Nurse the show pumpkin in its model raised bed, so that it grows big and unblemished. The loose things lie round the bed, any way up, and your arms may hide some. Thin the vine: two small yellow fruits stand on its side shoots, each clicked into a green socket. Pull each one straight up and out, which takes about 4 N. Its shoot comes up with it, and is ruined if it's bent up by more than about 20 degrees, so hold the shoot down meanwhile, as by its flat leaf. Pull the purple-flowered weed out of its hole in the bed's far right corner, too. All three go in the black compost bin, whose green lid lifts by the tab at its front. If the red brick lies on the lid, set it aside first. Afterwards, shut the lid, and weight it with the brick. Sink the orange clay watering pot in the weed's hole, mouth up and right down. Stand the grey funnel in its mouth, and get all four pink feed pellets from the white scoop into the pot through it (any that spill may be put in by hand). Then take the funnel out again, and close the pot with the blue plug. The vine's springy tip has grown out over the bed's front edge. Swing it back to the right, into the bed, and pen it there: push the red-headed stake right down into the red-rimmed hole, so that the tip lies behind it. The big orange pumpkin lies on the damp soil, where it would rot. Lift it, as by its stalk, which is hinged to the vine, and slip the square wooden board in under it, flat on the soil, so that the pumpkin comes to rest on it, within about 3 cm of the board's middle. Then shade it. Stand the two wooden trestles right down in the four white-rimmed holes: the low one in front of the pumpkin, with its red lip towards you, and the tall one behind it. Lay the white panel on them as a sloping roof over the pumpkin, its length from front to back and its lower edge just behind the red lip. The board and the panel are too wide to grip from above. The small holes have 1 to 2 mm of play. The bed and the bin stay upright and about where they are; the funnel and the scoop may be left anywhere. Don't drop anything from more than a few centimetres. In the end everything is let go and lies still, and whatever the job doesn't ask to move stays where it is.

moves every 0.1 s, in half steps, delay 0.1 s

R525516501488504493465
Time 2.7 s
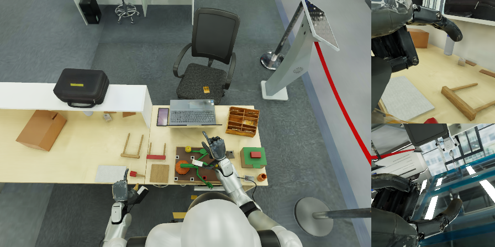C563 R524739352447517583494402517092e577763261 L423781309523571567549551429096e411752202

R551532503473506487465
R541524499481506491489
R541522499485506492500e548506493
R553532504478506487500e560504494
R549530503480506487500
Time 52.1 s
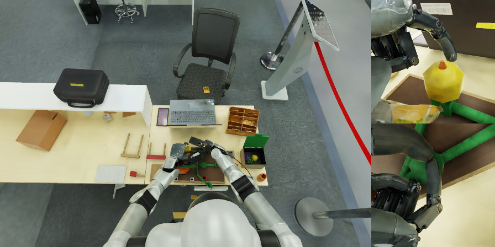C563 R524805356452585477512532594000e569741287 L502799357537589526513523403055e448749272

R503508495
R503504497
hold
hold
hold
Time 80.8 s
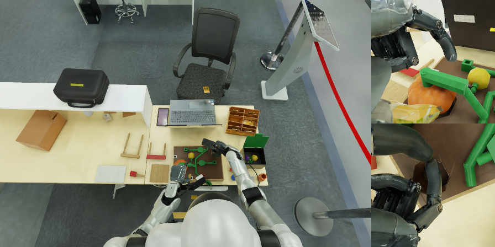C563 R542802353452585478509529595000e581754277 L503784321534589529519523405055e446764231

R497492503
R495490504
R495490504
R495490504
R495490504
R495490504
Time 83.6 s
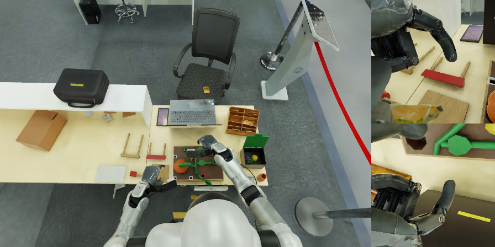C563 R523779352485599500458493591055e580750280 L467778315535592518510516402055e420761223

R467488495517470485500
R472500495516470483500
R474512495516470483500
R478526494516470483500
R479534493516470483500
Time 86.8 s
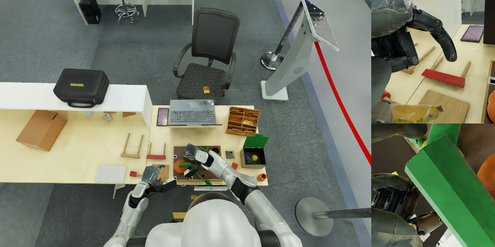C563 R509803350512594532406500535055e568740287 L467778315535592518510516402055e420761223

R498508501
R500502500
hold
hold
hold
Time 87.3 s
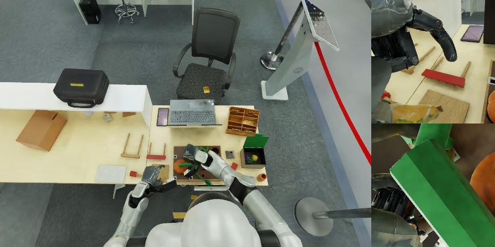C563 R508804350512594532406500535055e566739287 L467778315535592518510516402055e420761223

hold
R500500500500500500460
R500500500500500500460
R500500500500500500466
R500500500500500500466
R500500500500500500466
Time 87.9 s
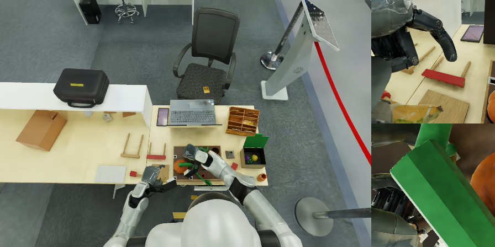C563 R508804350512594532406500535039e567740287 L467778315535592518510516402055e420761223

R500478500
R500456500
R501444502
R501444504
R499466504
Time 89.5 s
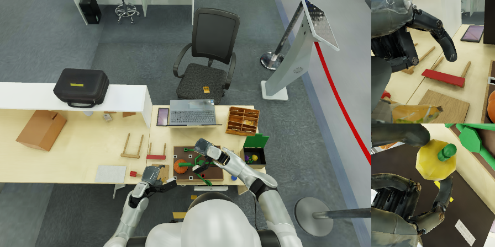C563 R526783350513594530411498546039e593742289 L467778315535592518510516402055e420761223

R546496500498506501490
R543498498501506502490
R560498498499506502490
R575500502498508501490
R546498500
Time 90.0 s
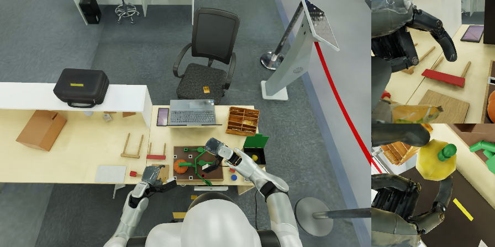C563 R541782350514595529414498551039e605742285 L467778315535592518510516402055e420761223

R543500498500504500490
R558500498499506502490
R575502500499508502490
R546500500
R545502498500504500490
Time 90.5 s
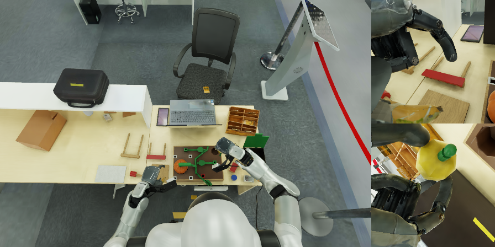C563 R556782350515595527417497555038e616741281 L467778315535592518510516402055e420761223

R558502498501506502490
R575504500498508501490
R543502498
R544502500501504502490
R558504498501506502490
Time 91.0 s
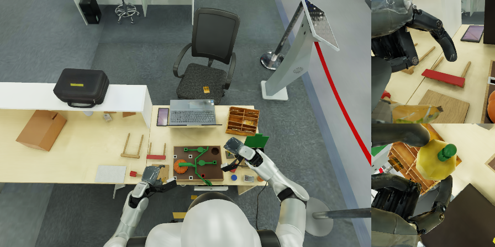C563 R569782350515595527419497559038e624740277 L467778315535592518510516402055e420761223

R577506499500508500490
R546504500
R548508499498506501490
R560508498499506502490
R577510499498510501490
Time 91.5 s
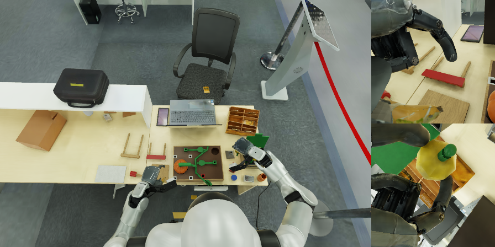C563 R583783350515595526422496562038e630738272 L467778315535592518510516402055e420761223

R546508500498506501490
R544510500501506502490
R558514498501508502490
R574520498498510501490
R543512498498506501490
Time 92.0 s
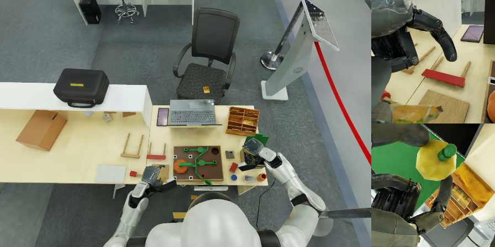C563 R598786350516596525426495567038e636736268 L467778315535592518510516402055e420761223

R541520499498510501490
R554530500499512504490
R543524498499510502490
R520534498498508501490
R508546500501506502490
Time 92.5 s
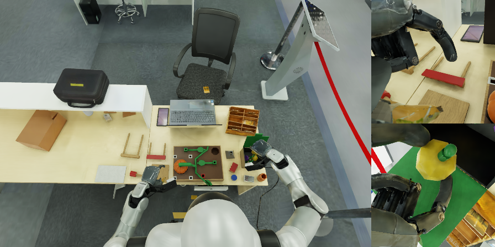C563 R609791350517596523432495573038e637736265 L467778315535592518510516402055e420761223

R505546496
R501538498
R498532499
R496528499
R498522499
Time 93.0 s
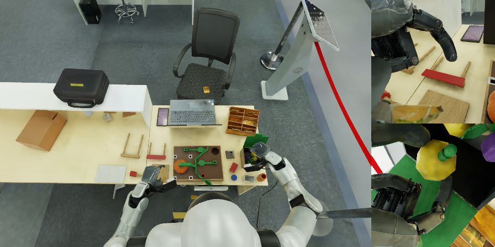C563 R611800350517596523434494575038e634739266 L467778315535592518510516402055e420761223

R498518499
R498516499
R497516497
R499516496
R499516498
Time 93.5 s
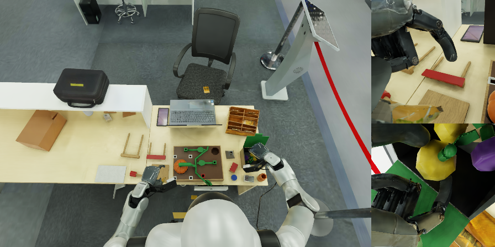C563 R611804350517596523434494575038e632741267 L467778315535592518510516402055e420761223

R498512499
R496506499
hold
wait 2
R500500500500502500515
R500500500500502500515
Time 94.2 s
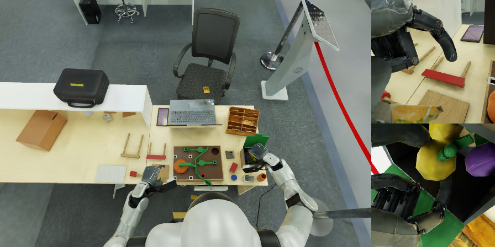C563 R610806350517596522434494575038e631742267 L467778315535592518510516402055e420761223

R500500500500500500512
hold
hold
hold
hold
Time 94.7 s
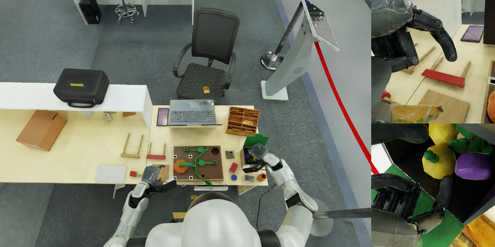C563 R610806350517596522434494575044e631741266 L467778315535592518510516402055e420761223

R496460495
R495420489
R499404490497514503500
R501408489491528507500
R502402499490532509500
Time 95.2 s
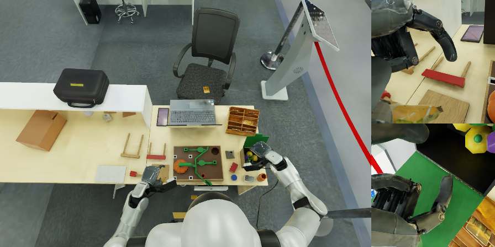C563 R609791348516597518440495580044e637737264 L467778315535592518510516402055e420761223

R505396509490534509500
R505396534493534510500
R504402551493534510500
R501420570491534511500
R503436584493534510500
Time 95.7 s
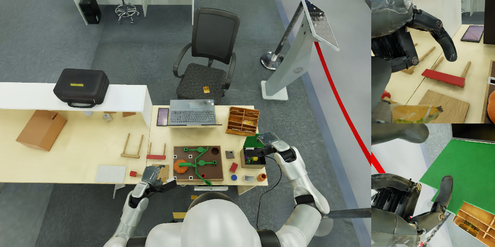C563 R611768354511599502469502595044e636732270 L467778315535592518510516402055e420761223

R501462570494528510500
R497482549496518507500
R499496534495514505500
R501496527497512503500
R500496516499508502500
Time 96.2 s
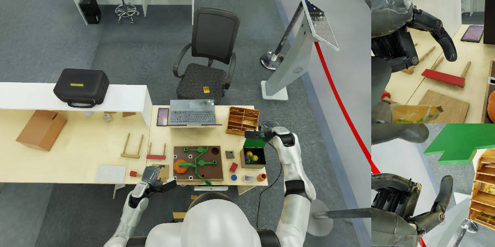C563 R612762367504600495489506599044e626729283 L467778315535592518510516402055e420761223

R499502511499508502500
R500508508497508503500
R500510506497508503500
R500508508497510503500
R498510509497510503500
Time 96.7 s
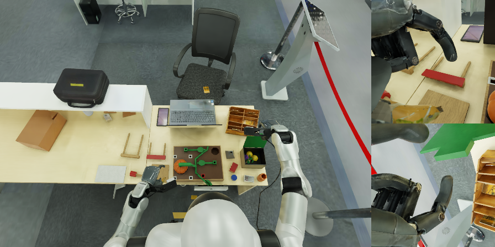C563 R612764370502600492496508600044e623729286 L467778315535592518510516402055e420761223

R498508507499508502500
R499504504
R501500502
hold
hold
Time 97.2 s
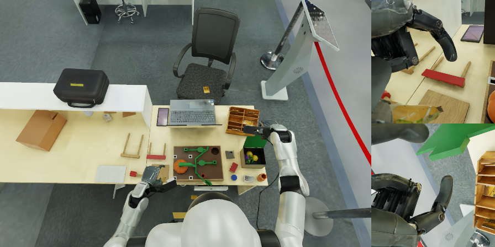C563 R612765371500600491501509600044e621729287 L467778315535592518510516402056e420761223

hold
R499514496500500500484
R500528492501500502484
R501536487500500500494
R501536487
R502516462513500501500
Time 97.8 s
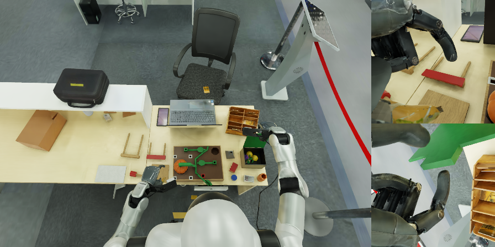C563 R612770369500600491500509600032e621732284 L467778315535592518510516402056e420761223

R503496437527500501500
R506500453518500499500
R504510453520500498500
R501504444533500499500
R503518435533500499500
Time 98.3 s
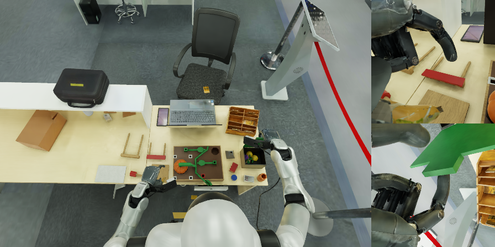C563 R611769361499599510500490599032e628741270 L467778315535592518510516402056e420761223

R503520443535500499500
R503524451535500499500e501536408
R500528454533500499500e489536416
R494538450534500501500
R497544445535500500500
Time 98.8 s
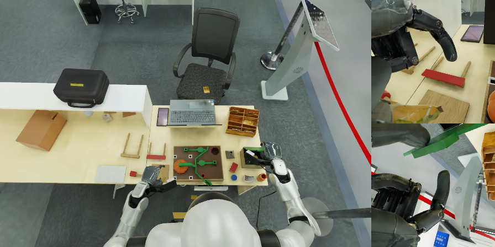C563 R612772347500588548501452588032e632751245 L467778315535592518510516402056e420761223

R499558444531500500500
R500566446527500501500
R499544465515500500500
R499548475504500501500
R500558477506500500500
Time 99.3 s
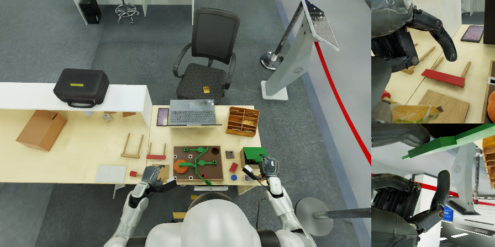C563 R612783336500574568500432574032e626756231 L467778315535592518510516402056e420761223

R498552480e465522485
R499534488500500500500e466520491
R502530491504502501500
R500534494
R499534498502500501500
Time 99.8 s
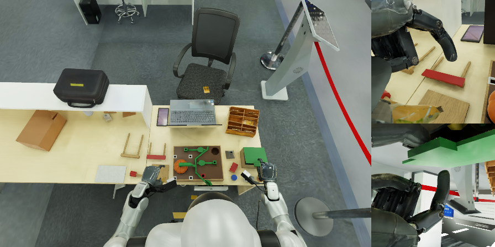C563 R612794333500571570500430571032e619760229 L467778315535592518510516402056e420761223

R498532501e463518508
R498532501e458520507
R501518502502502501500
R502504493
R502500485
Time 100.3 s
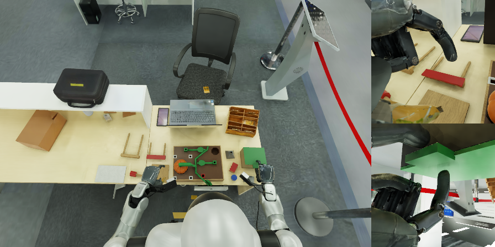C563 R611801332500570571500429570032e612763230 L467778315535592518510516402056e420761223

R501502481e478506479
R500500484e472508481
R498502486
R501500487
R500500485
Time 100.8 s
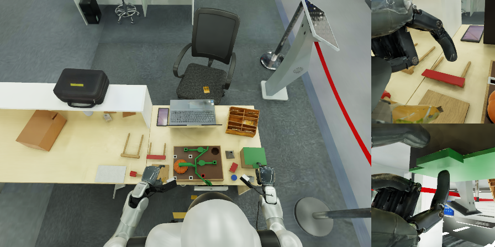C563 R611801329500570572501428570032e609764227 L467778315535592518510516402056e420761223

R501500489e480504489
R501500496e480506495
hold
hold
hold
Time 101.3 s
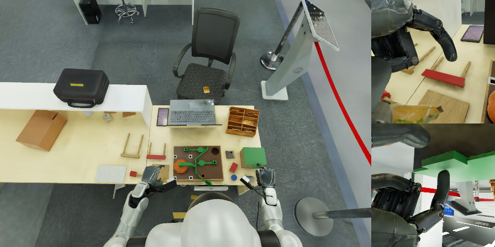C563 R611801327500570572501428570032e607765224 L467778315535592518511516402056e420761223

hold
R500500469500500500527
R499500438500500500527
R502504441498500501513
R499504461495494497500e491494467
R496500472492486492500e495494476
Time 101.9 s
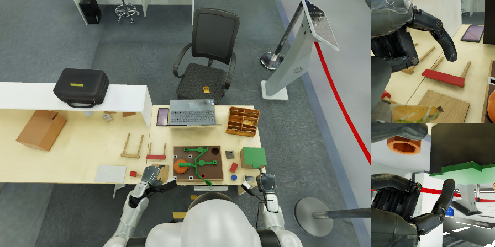C563 R611801318499570571499429570052e608763217 L467778315535592518511516402056e420761223

R486500485487478489500
R475498499484472486500
R463494510483470484500
R454494515483472484500
R448494523485472483500
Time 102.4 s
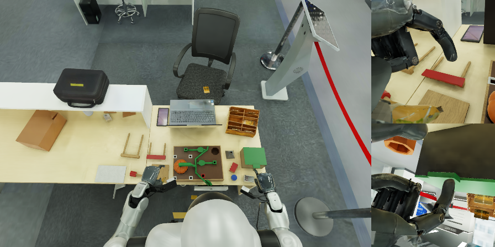C563 R605801317493580559476441577052e612761216 L467778315535592518511516402056e420761223

R445496528486470485500
R445498532486470485500
R445500534485472483500e536492563
R447504532485472483500e538488568
R452508530484472481500
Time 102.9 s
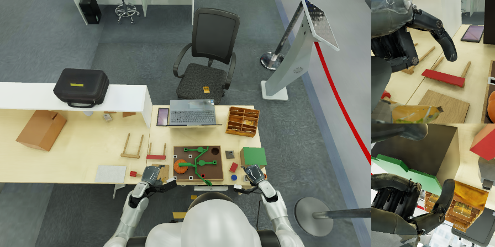C563 R590802323492590544448459575052e618760227 L467778315535592518511516402056e420761223

R459516526484472481500
R465518524485474483500e518486574
R480510516491484490500e525480553
R491510513492486488500
R488520510490482486500
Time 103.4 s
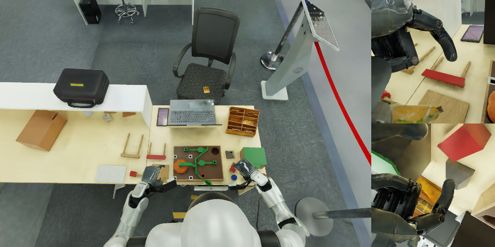C563 R581806328497595530429477566052e623757243 L467778315535592518511516402056e420761223

R487518512490484488500
R490516509493488491500e512480544
R493514506494490493500e518476541
R506512507495490491500
R502508506496492493500
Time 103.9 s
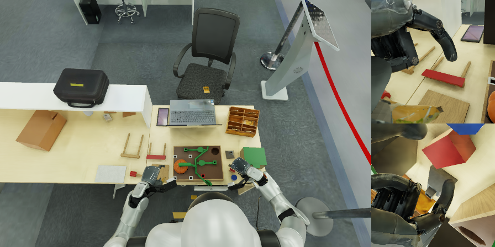C563 R578811329502597523419488558052e624754253 L467778315535592518511516402056e420761223

R499510504496494495500
R497512505495494495500e506484529
R497510503496494495500e509480531
R504500507501496496500
R501498504
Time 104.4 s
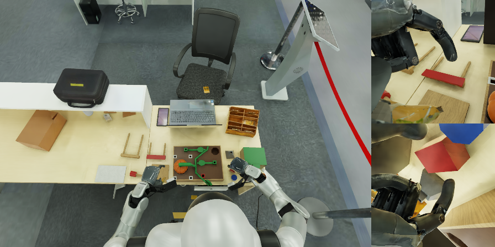C563 R578814329506598519416494553052e625752258 L467778315535592518511516402056e420761223

hold
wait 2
R499508504
R499516504500498500500
R497516503
R497512503500498500500
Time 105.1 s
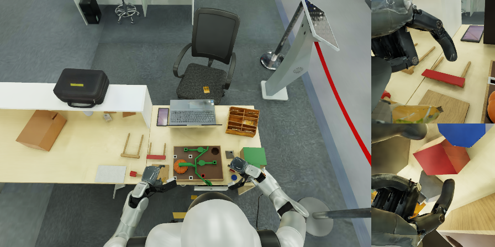C563 R578816330506598520415494553052e624752259 L467778315535592518511516402056e420761223

R497512503e499492519
R497512503500498500500e501490518
R502510506
R499506504
R496504501
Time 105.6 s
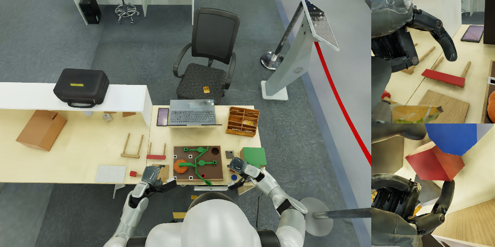C563 R578819331506598519415495552052e624751262 L467778315535592518511516402056e420761223

hold
hold
hold
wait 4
R500500500500498500460
R500500500500498500460
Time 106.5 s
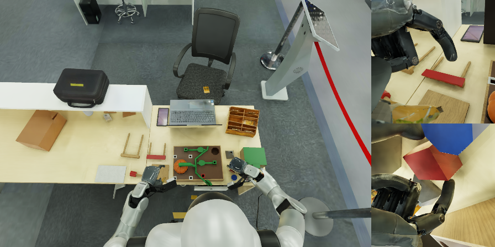C563 R578819331505598520414494551043e623751262 L467778315535592518511516402056e420761223

R500500500500500500470
R500500500500500500470
R500500500500500500470
R500474500
R500450500
